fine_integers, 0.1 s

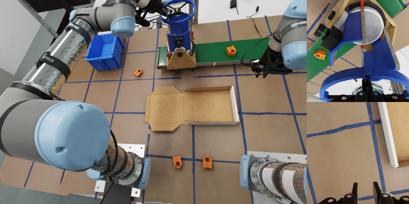R 438 -304 178, 0 0 -100, 18 98 0, 26. L 639 97 382, 42 -39 -82, 68 73 0, 3. Camera -2 2 859, 40 24 -89, 9 -97 -22
43812,-30427,17769,2771,31275,44,2572,63886,9691,38226,9374,23832,-2882,308

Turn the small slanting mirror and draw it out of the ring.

43806,-30427,17760,2772,31276,42,2565,59996,8271,38235,11121,23537,-3077,23
